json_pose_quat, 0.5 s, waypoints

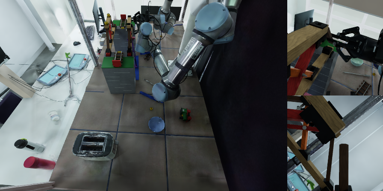R 556 -170 456, 100 7 -1, 5 -63 78, 14. L 458 33 458, 20 -86 -48, -91 -34 23, 34. Camera 384 1118 1019, 2 -57 -82, -100 -5 1
{"right": {"position": [0.556, -0.170, 0.456], "rotation": [0.281, 0.629, 0.327, 0.647], "gripper": 0.014}, "left": {"position": [0.458, 0.033, 0.458], "rotation": [0.369, 0.736, -0.442, 0.355], "gripper": 0.034}}

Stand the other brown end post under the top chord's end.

{"right": {"position": [0.556, -0.164, 0.449], "rotation": [0.282, 0.629, 0.326, 0.647], "gripper": 0.000}, "left": {"position": [0.459, 0.033, 0.458]}}
